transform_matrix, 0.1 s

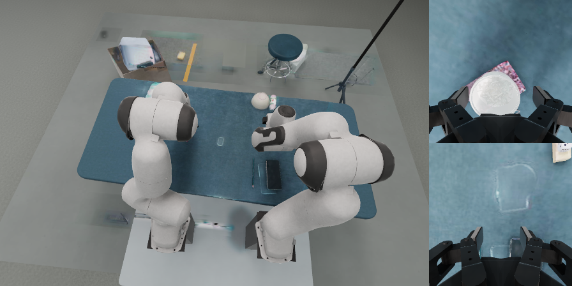R 384 -195 95, 4 4 -100, 7 -100 -4, 50. L 458 239 31, 0 2 -100, -46 89 1, 85. Camera -185 33 1168, 46 3 -89, 8 -100 1
right matrix: 0.997 0.067 0.037 0.384 0.066 -0.997 0.043 -0.195 0.040 -0.041 -0.998 0.095; gripper: 0.050
left matrix: -0.890 -0.457 0.002 0.458 -0.457 0.889 0.016 0.239 -0.009 0.013 -1.000 0.031; gripper: 0.085

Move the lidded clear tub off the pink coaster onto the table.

right matrix: 0.990 0.139 0.000 0.460 0.139 -0.990 -0.004 -0.248 -0.001 0.004 -1.000 0.077
left matrix: -0.883 -0.469 -0.002 0.466 -0.469 0.883 0.004 0.236 0.000 0.005 -1.000 0.021
